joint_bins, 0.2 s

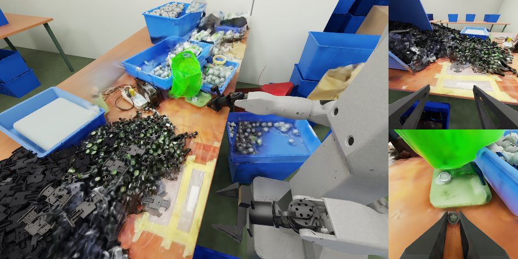R joints 8 -5 -6 94 -20 -28 -25, 571 -376 14, 74 -37 -56, -46 -89 -1, 23. L joints -30 4 4 -126 3 26 1, 450 261 160, 94 2 -35, 1 -100 -3, 89. Camera 480 431 676, 15 -65 -74, -97 -22 0

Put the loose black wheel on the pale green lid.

128 128 127 131 128 125 127 48 128 128 128 128 128 128 128 252
